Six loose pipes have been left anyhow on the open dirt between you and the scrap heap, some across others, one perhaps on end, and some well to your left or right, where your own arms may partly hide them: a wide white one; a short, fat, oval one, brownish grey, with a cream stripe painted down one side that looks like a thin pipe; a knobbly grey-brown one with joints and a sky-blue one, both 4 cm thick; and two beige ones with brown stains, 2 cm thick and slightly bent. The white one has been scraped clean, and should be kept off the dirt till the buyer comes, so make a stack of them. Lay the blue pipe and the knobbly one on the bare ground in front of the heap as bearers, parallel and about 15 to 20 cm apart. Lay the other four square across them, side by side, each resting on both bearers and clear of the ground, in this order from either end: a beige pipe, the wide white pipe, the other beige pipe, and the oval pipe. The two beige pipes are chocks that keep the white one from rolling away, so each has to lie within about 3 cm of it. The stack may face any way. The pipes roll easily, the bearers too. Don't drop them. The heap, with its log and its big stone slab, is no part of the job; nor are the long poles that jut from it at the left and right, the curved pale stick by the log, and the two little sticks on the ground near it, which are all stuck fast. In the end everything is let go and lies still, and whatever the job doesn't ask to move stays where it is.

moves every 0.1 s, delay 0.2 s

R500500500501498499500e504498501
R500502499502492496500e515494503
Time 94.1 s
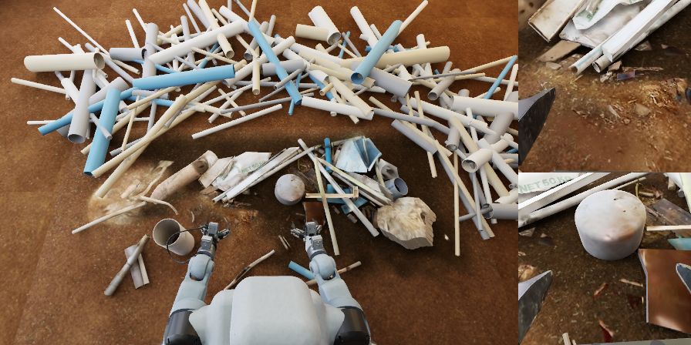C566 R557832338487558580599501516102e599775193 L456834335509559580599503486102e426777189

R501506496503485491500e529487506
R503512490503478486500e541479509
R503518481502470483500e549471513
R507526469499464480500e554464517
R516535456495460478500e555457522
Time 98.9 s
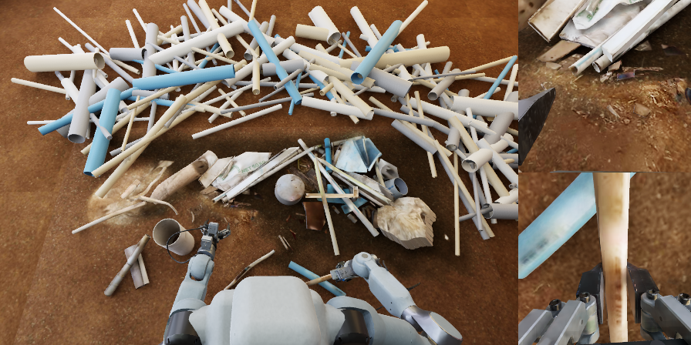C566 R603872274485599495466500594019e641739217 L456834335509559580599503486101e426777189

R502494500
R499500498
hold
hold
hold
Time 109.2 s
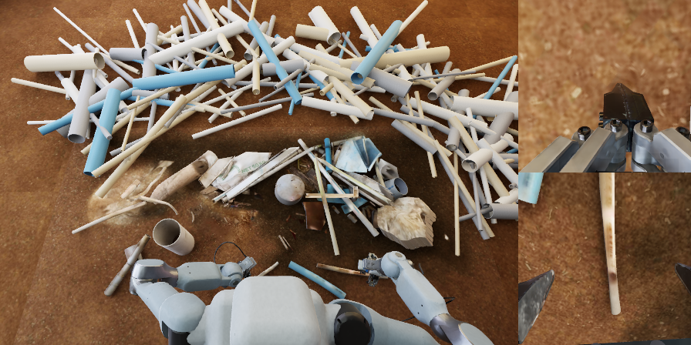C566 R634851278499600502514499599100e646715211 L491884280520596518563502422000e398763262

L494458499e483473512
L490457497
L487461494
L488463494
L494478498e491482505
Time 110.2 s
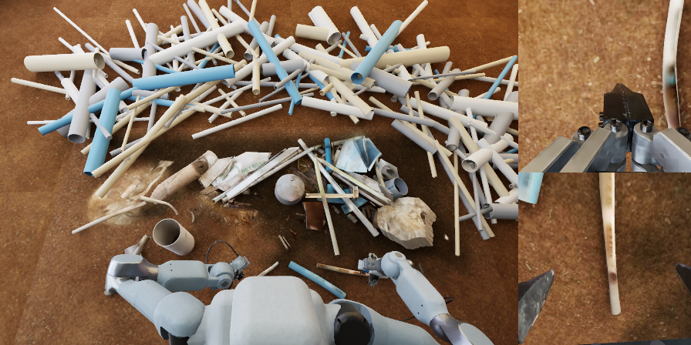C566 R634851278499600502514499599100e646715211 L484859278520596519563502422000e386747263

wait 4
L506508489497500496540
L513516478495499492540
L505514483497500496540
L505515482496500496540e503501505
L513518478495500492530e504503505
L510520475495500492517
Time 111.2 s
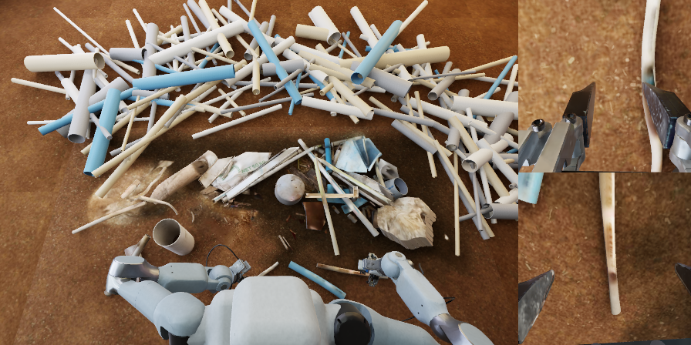C566 R634851278499600502514499599100e646715211 L490864271530594514563491423052e388749263

L509526483497500495506
L511532489498500498500
L508524495
L503516498
L503513501
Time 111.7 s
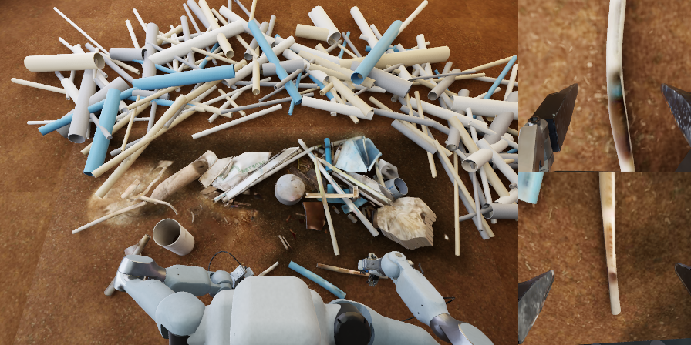C566 R634851278499600502514499599100e646715211 L496874264539592509562481424069e392754264

L504512501
L503511501
L503510501
L503510501
L503510501
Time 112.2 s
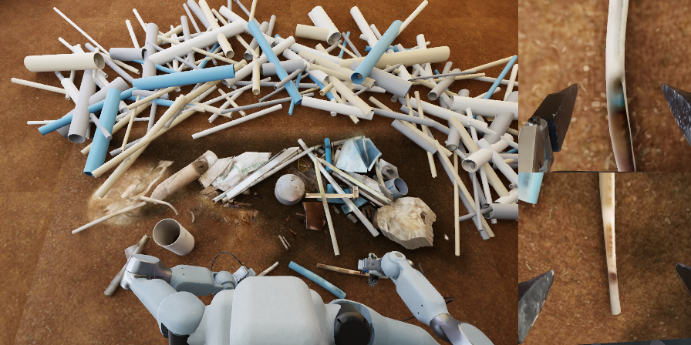C566 R634851278499600502514499599100e646715211 L498880264538592509562481424069e395758265

L503510501
L502506501500500499460
L500502501500500499460
L499501501500500500460
L498501501500500501460
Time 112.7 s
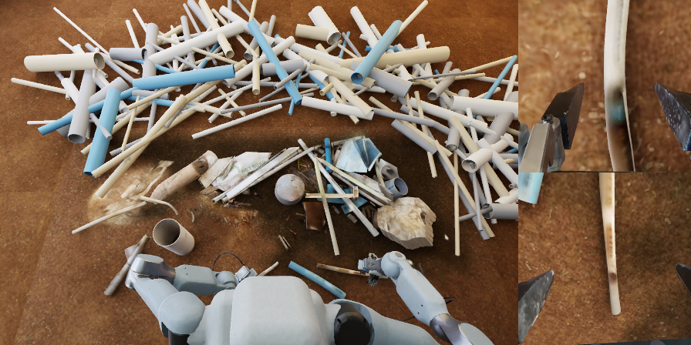C566 R634851278499600502514499599100e646715211 L500884264539592508562480424040e398761265

L498501501500500501471
L499500500500500500483e498501495
L500500500500500500483e498501495
L499501500500500500483
L500488500
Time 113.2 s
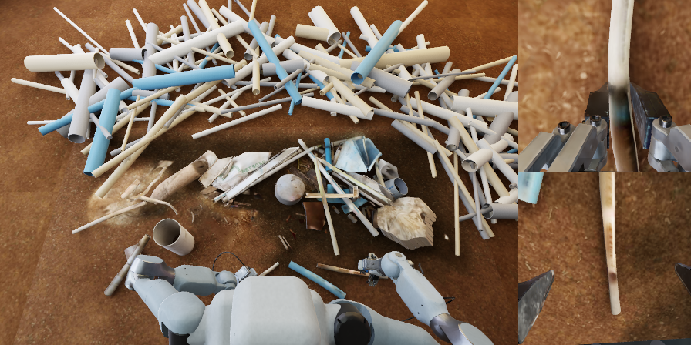C566 R634851278499600502514499599100e646715211 L500884264539592508562481424018e397761265

L500476500
L502458500
L504447500
L505444500
L507445499
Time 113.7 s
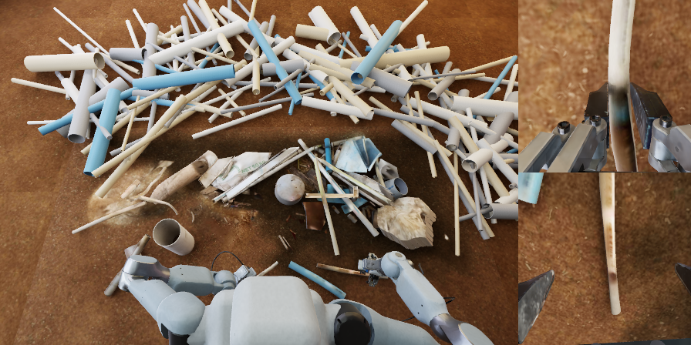C566 R634851278499600502514499599100e646715211 L498871265537592509562482424018e392755264

L507466500
L507486499
L502497498
L502498499
L502498499
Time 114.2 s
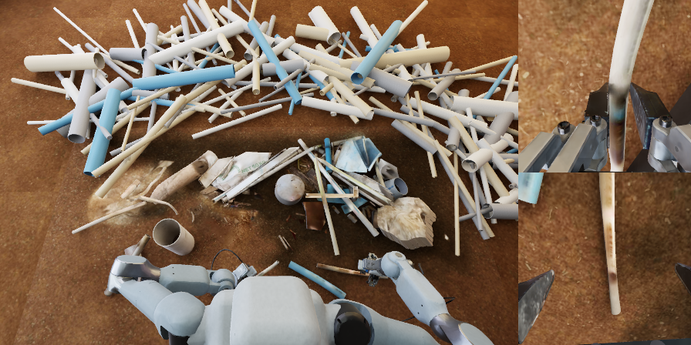C566 R634851278499600502514499599100e646715211 L499857265538592509562482424018e388749263

L501498499
L501499498
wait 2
L495502501e498497499
L480509507501499500490e492489498
L457518515503499502490e485477495
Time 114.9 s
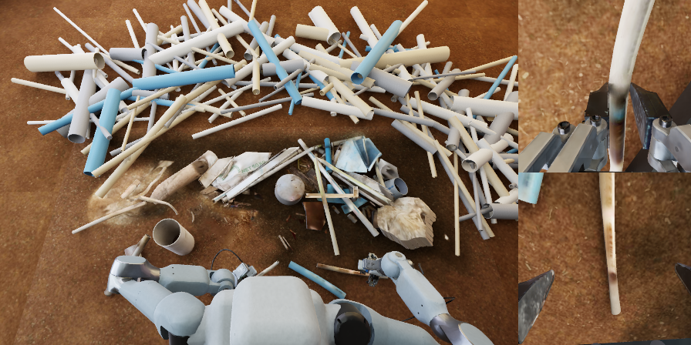C566 R634851278499600502514499599100e646715211 L499857265539592508561481423018e386747262

L434525522505500504490e479467491
L418525523505500503490e476460486
L404522517504501503490e475455480
L394517506502503504490e477453473
L395510493501504504490e480455469
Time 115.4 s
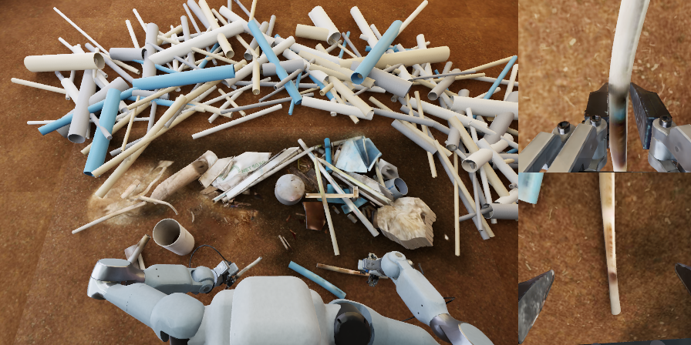C566 R634851278499600502514499599100e646715211 L469865271540591513560485422018e377732255

L401503480499505503490e484460466
L413498468497506502490e488466465
L426495466497504502490e492473468
L446495469497503501490e495481475
L468497481e498489484
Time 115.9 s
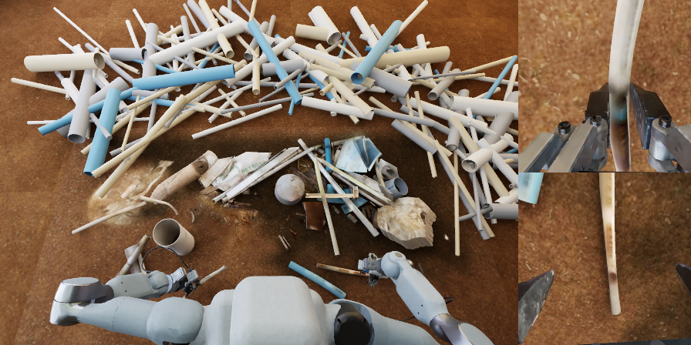C566 R634851278499600502514499599100e646715211 L428866259540591506552483417017e370715242

L484499495e499496494
L494500501
L496500503
L497501503
L497501502
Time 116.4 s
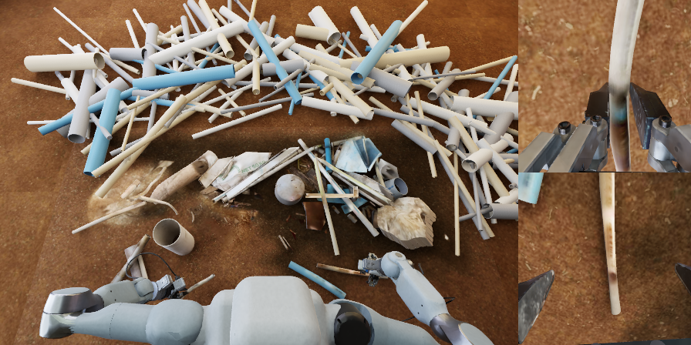C566 R634851278499600502514499599100e646715211 L418864251540592503551481416017e369710235

L496501502
L497500502
L498500501
L499500500
hold
L499514500499501500490
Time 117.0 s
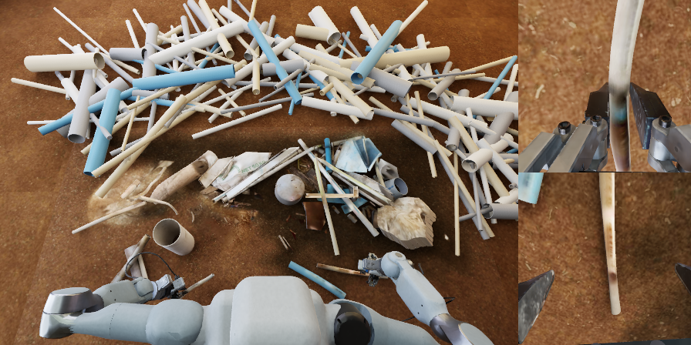C566 R634851278499600502514499599100e646715211 L417865252539592504551482416017e369711237

L499528500
L499535499
L497537495
L495524494
L496515495
L497513498
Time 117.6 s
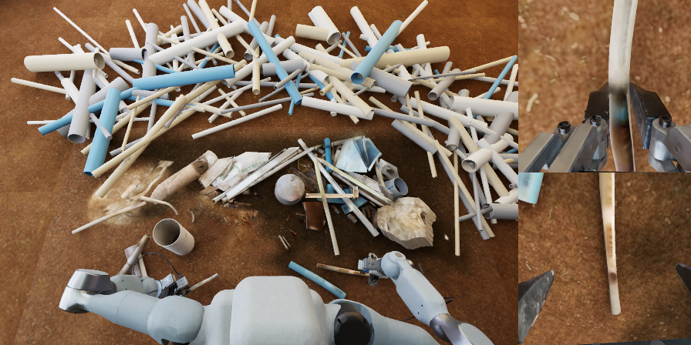C566 R634851278499600502514499599100e646715211 L418878253540592503550481415017e372721250

L500512499
L499511500
L500507500500500500514
L500503501500500500513
L500500501500499500511
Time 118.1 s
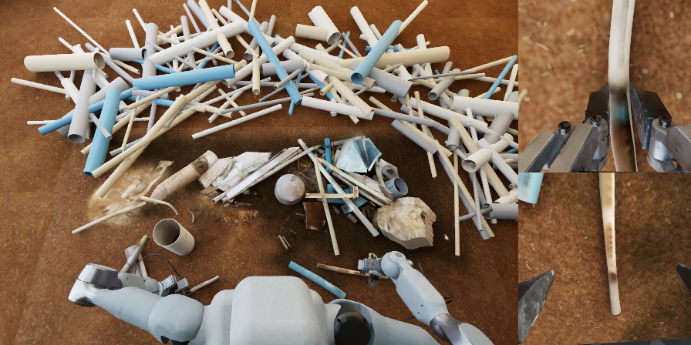C566 R634851278499600502514499599100e646715211 L417884252540592502550481415018e374726254

hold
hold
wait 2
L498490500
L496479500
L494465501500500500540
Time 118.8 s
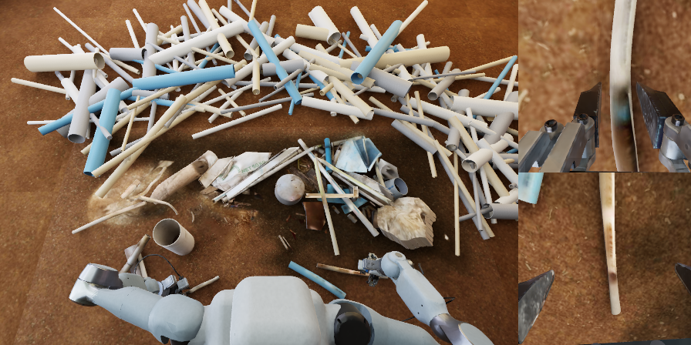C566 R634851278499600502514499599100e646715211 L417882252540592503550481416029e373723250

L496456501500500500540
L500452503501500500540
L504451504501500499540
L505453507501499498530
L504456508502499499517
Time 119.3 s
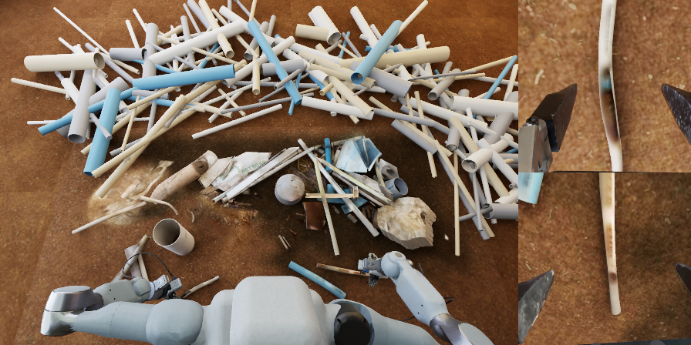C566 R634851278499600502514499599100e646715211 L413864250538592501550480416077e369710234

L503474507502500500506
L503491506
L501499503
hold
hold
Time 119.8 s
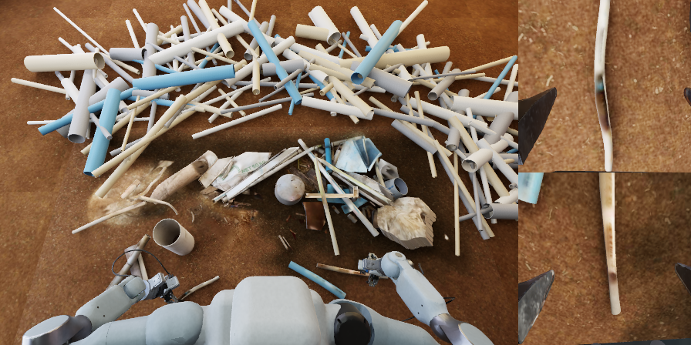C566 R634851278499600502514499599100e646715211 L414850252539592502550481416100e370701216

L496502501500499500500e500500502
L485505501499497500500e499501506
L470508502497493500500e499501511
L455511505496490500500e498502515
L442513509497487501500e498504518
L431513516499485503500e498506519
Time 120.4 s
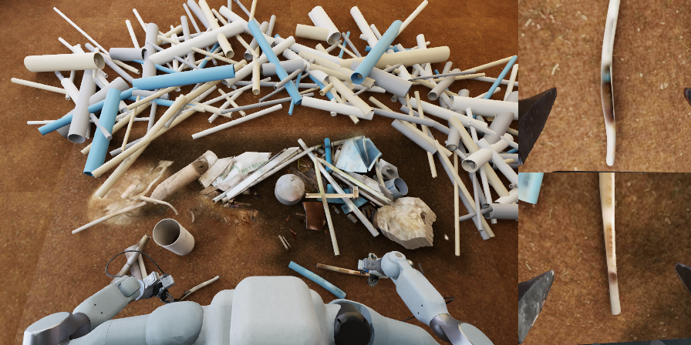C566 R634851278499600502514499599100e646715211 L405852253541591503558477422100e369702219

L424511522502485503500e499508520
L421507529505485503500e499511521
L418503532506486505500e500513519
L420499534508487506500e500515517
L425495536510489506500e501516515
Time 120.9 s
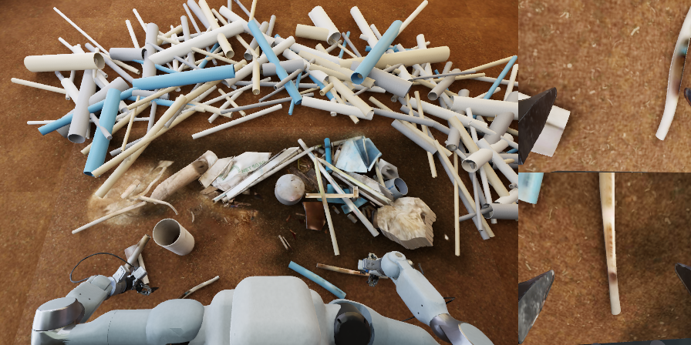C566 R634851278499600502514499599100e646715211 L370856267536591519578483440100e369707229

L433493530510491506500e501516512
L444491525509493505500e501514508
L459492518507496504500e501512506
L475495511504498503500e501507503
L490499503e500503501
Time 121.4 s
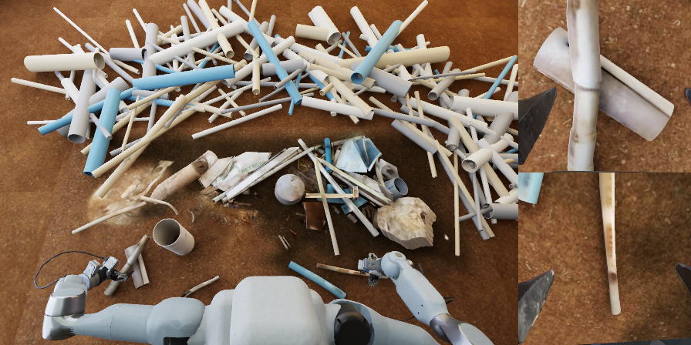C566 R634851278499600502514499599100e646715211 L342853281525589539587497450100e369712234

L498501501
hold
hold
hold
hold
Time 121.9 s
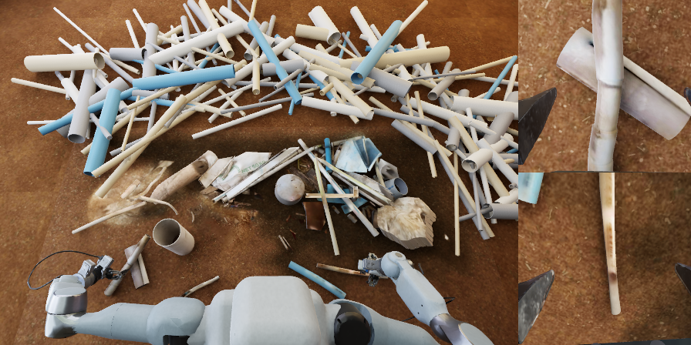C566 R634851278499600502514499599100e646715211 L337852282523588541587500451100e369715235

L502514506499498500481
L503528511499497501481
L504527508498498501487
L502525505
L500528509
L504520505
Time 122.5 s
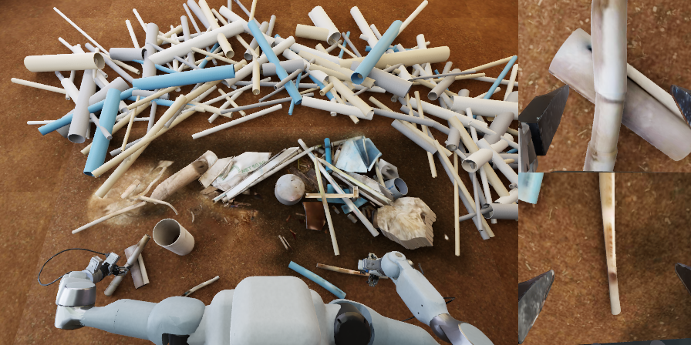C566 R634851278499600502514499599100e646715211 L339861287521589540589500454083e371722240

L501511501
L496507501
L502511503
L503511503
L501510503
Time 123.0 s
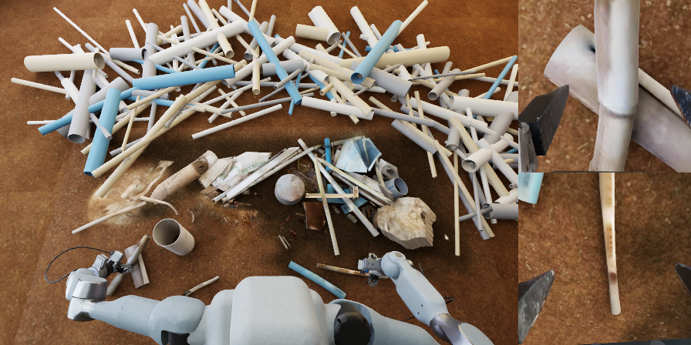C566 R634851278499600502514499599100e646715211 L341870290521589540589500454083e373731244

L501509504
L501510504
L501510504
L500506502500499501460
L499501500500499501460
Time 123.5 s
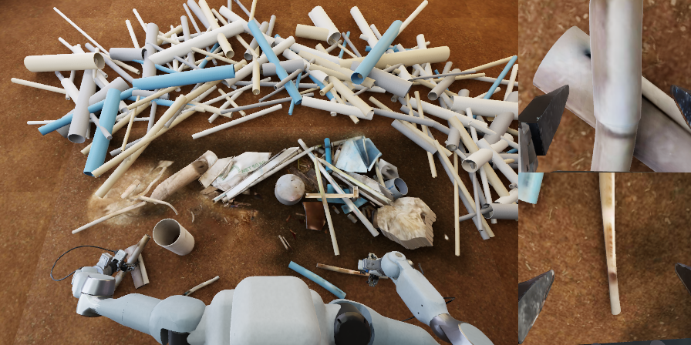C566 R634851278499600502514499599100e646715211 L342875292521589540589500454083e375736246

L499499499500500500460
L499499499500500500460
L499500499500500500460
L500500499500500500462
L500500500500500500462
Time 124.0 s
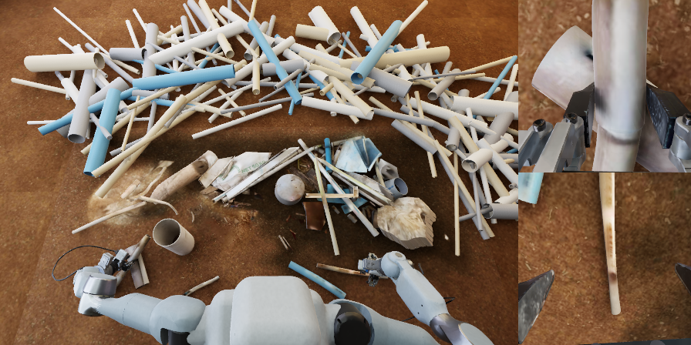C566 R634851278499600502514499599100e646715211 L342875292520589540589501455039e375736246

L500500500500500500462
L500488500
L500477500
L500462494500502500490
L506456487500504500490
L510467479501508500490
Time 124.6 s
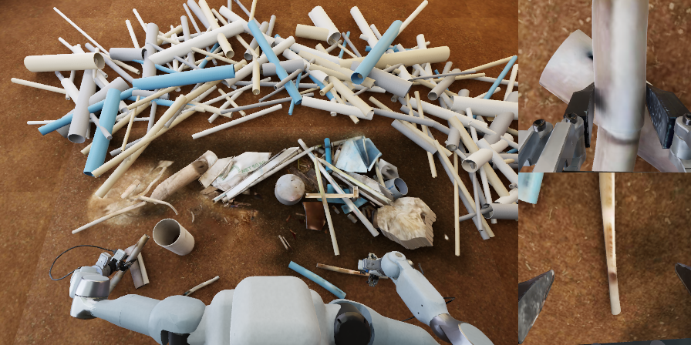C566 R634851278499600502514499599100e646715211 L341867290520590539588501453039e373728243

L515481474501511500490
L515488470500512500490
L512486470500512501490
L512487470500512501490
L515487473500511500490
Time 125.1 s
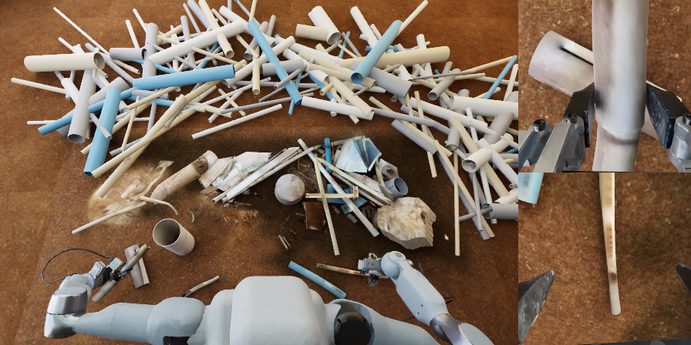C566 R634851278499600502514499599100e646715211 L346855276525590535577503437039e369712233

L520487476500511501490
L525486480501512501490
L528486486501511500490
L532487493501510500490
L534487497501510501490
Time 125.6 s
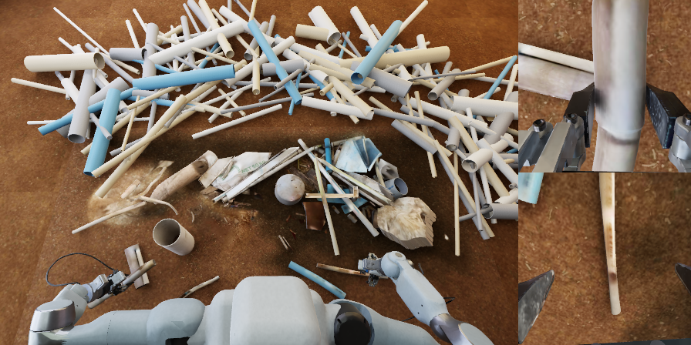C566 R634851278499600502514499599100e646715211 L356849263530591528561504421039e369702225

L538486499501511500490
L525491502501507500490
L524491503501506500490
L529489501500508501490
L536487501501510500490
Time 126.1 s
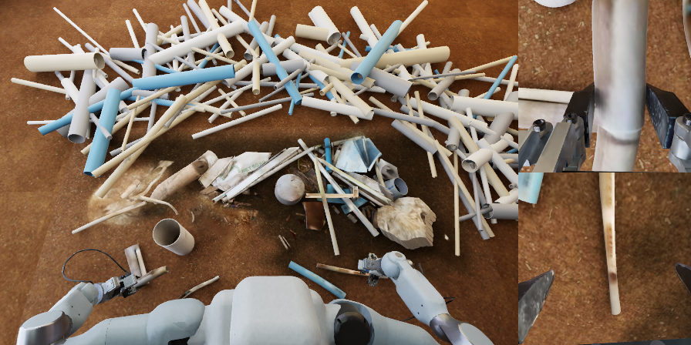C566 R634851278499600502514499599100e646715211 L369845261533592523549505413039e370695219

L526491503501506499490
L524491502501506500490
L528489500500509501490
L533488502501509500490
L525491503501506500490
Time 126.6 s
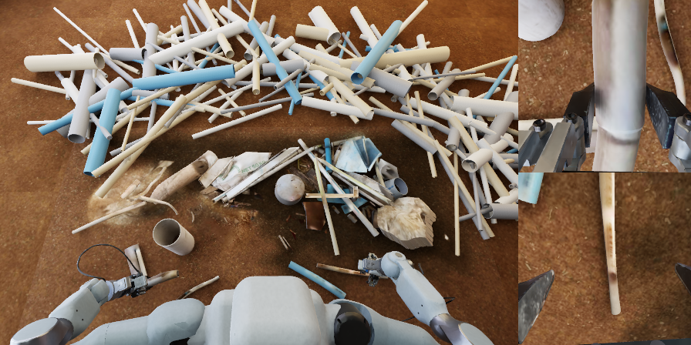C566 R634851278499600502514499599100e646715211 L384839260534592517534505406039e372690214

L519493501500505500490
L516494501500505501490
L515494501501504501490
L513495501501503500490
L509496501500502500490
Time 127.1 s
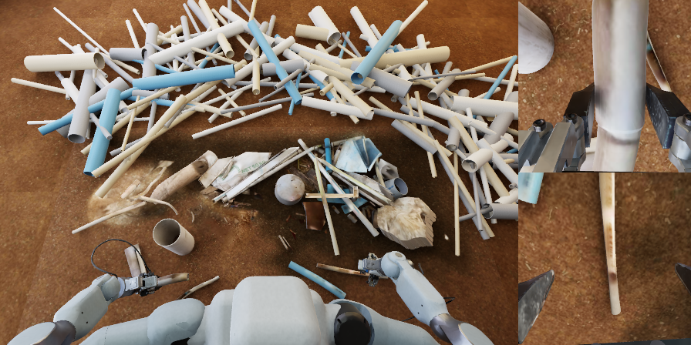C566 R634851278499600502514499599100e646715211 L394836260535593514524506403039e373687212

L507496501500502500490
L506496500500502500490
L506497500500502501490
L506497500500503501490
L506497500
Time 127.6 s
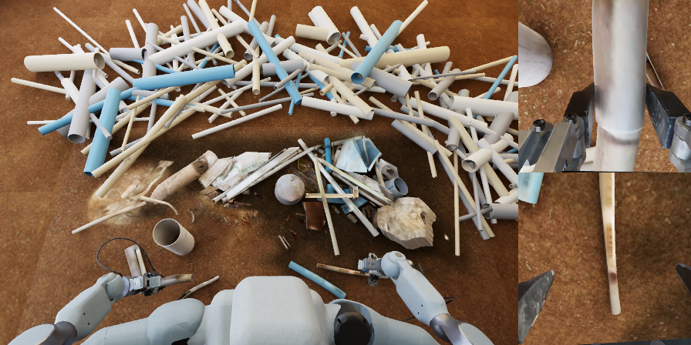C566 R634851278499600502514499599100e646715211 L398835260535593513520506402039e373686211

L502499501
hold
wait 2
L513503501501502500490
L528507502501504500490
L530506501500504499490
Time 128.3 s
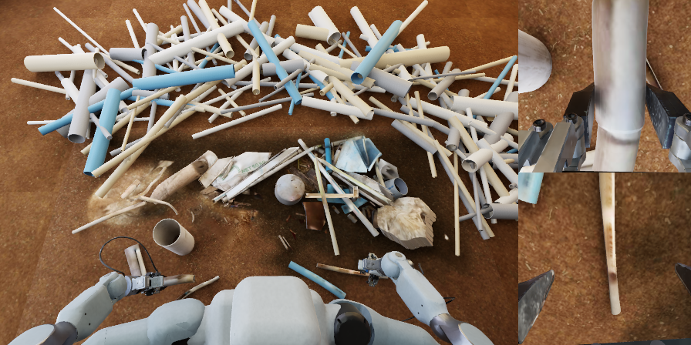C566 R634851278499600502514499599100e646715211 L399834260535593512518506402039e373686211

L530506501499504500490
L532508501499505501490
L541507503500506499490
L525504502501503499490
L524504501500503499490
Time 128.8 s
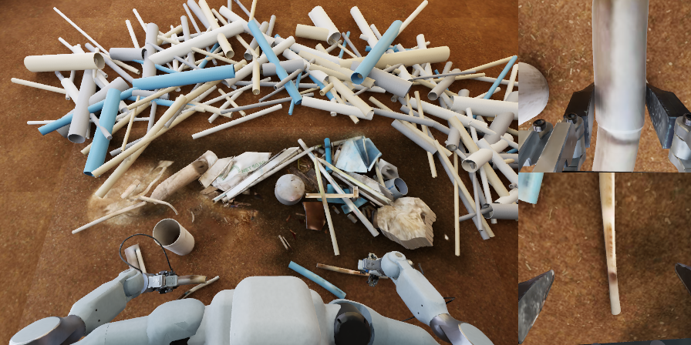C566 R634851278499600502514499599100e646715211 L416839262534593509510506401039e371692216

L530508500499505500490
L541508502500506499490
L525504501500503500490
L525504499500503500490
L530508500500505500490
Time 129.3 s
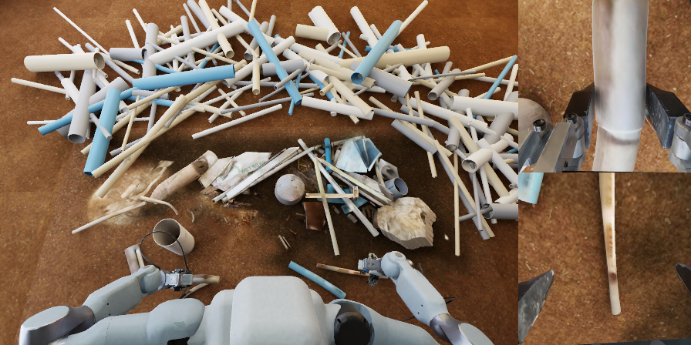C566 R634851278499600502514499599100e646715211 L429842264535593507503507400039e369699223

L541508501500506499490
L524505500500503500490
L525504499499503499490
L529508500499505500490
L539508502500506499490
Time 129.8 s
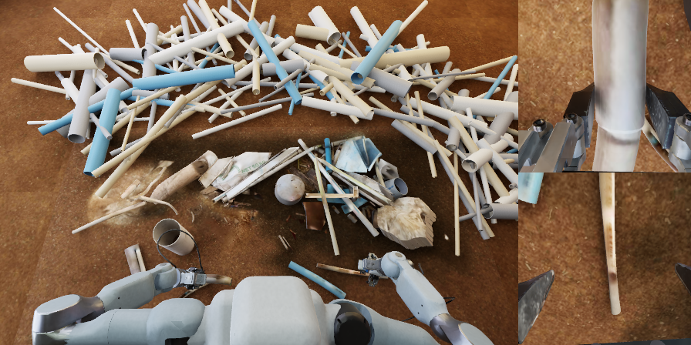C566 R634851278499600502514499599100e646715211 L441845265534594505497506400039e369707230

L524504501500503500490
L524504501500504500490
L530507502500505501490
L539507502500506499490
L524504501500503499490
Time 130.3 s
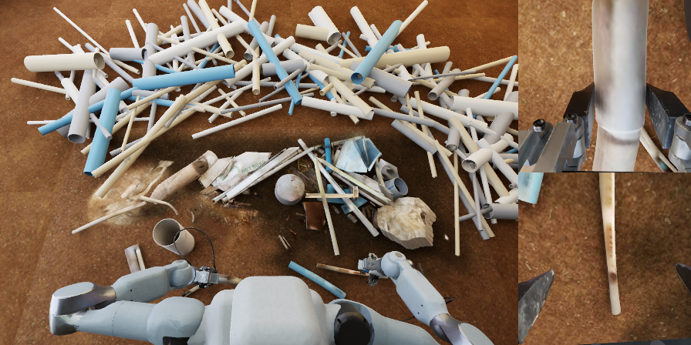C566 R634851278499600502514499599100e646715211 L456849266533594502488506401039e370718240

L520508504500503500490
L526513507500505501490
L534513508500507500490
L525514510500511501490
L518515511500516502490
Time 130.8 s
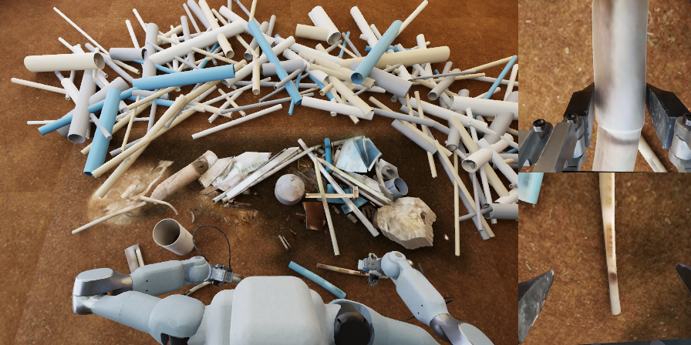C566 R634851278499600502514499599100e646715211 L469853268533594499481506402039e375730251

L515517514501518502490
L514518515501518502490
L511519516500518503490
L510520518500518503490
L509521519501518503490
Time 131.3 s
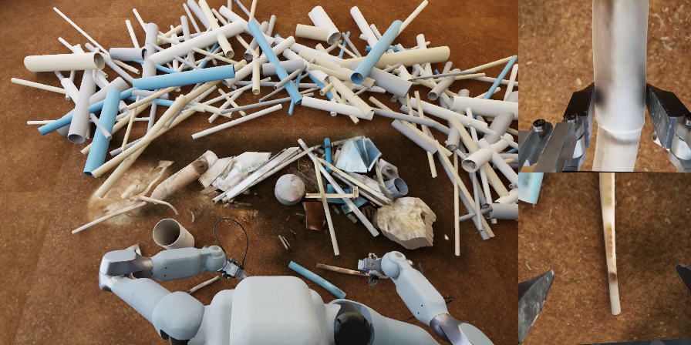C566 R634851278499600502514499599100e646715211 L479862274528595488449504414039e386741268

L508521518500518503490
L506527514500513502490
L503534512501508501490
L498526504500504502490
L497520501
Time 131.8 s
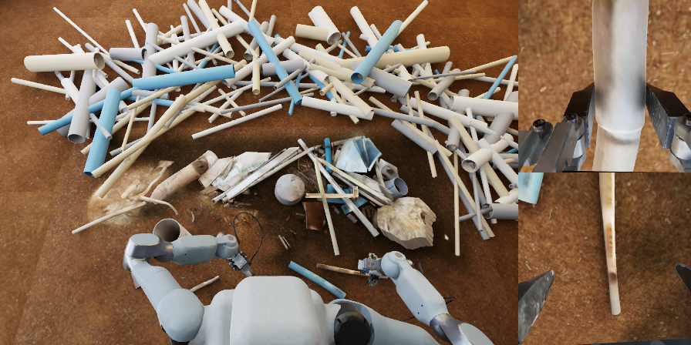C566 R634851278499600502514499599100e646715211 L483874282522596483428504431039e399748281

L499520500
L499518498
L499514498
L500508500500500500514
L499503499500500500513
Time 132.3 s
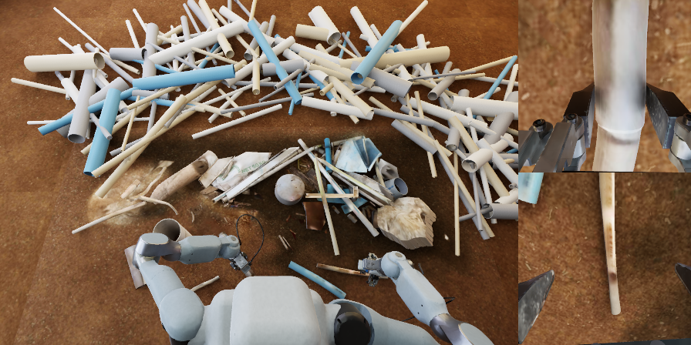C566 R634851278499600502514499599100e646715211 L483883283520596482427502431039e403752283

L500501499500500500511
hold
hold
hold
hold
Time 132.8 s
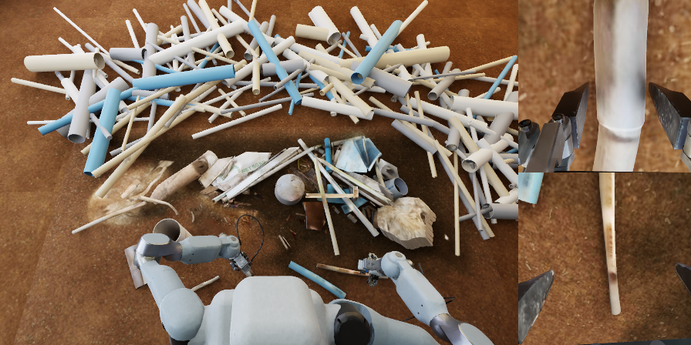C566 R634851278499600502514499599100e646715211 L483884283520596482427503431050e403751282

L499489500
L498479502
L498464504500500499540
L498454504500500499540
L501449504500500499539
L503449503500500499521
L503452502500500499510
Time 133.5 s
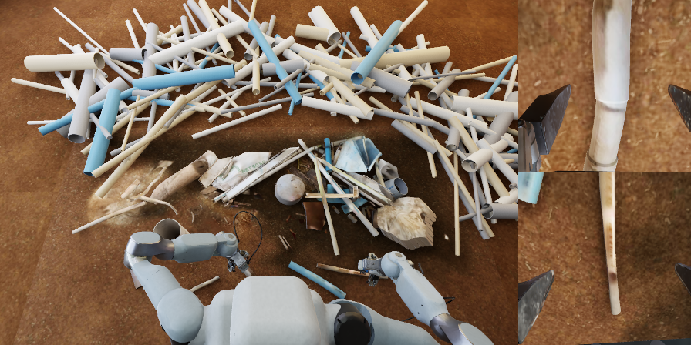C566 R634851278499600502514499599100e646715211 L481869283520596482427502431085e398745282

L503454502
L502472502
L502490502
hold
hold
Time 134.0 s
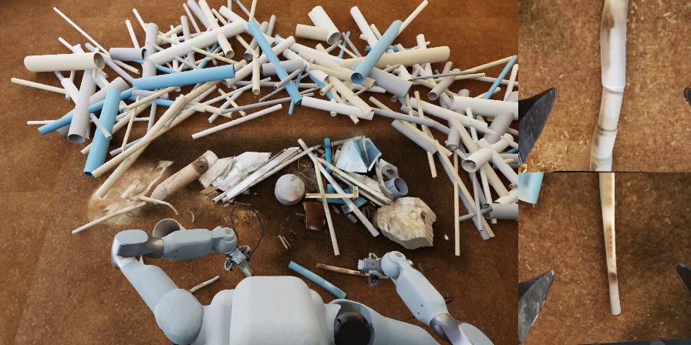C566 R634851278499600502514499599100e646715211 L481850284520596482427502431100e391735281

L495501498500499500500e497498497
L483506494498495500500e489494490
L466513487495489500500e480488479
L449518480494483500500e471482468
L436520474493477500500e467476458
L429519467493472499500e466471450
